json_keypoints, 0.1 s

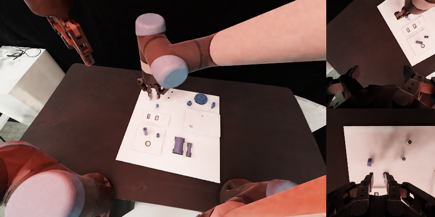R 382 63 74, -1 0 -100, -18 -98 0, 24. L 332 248 309, 2 1 -100, -67 -74 -2, 85. Camera 26 23 548, 52 0 -85, 3 -100 2
{"right": {"points": [382.8, 63.0, 194.4, 386.0, 84.7, 74.3, 378.1, 41.0, 74.4]}, "left": {"points": [329.7, 246.2, 428.8, 296.8, 209.1, 307.5, 367.7, 286.5, 310.0]}}

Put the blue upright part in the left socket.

{"right": {"points": [407.9, 83.0, 180.6, 413.2, 104.2, 60.6, 401.2, 61.6, 60.7]}}
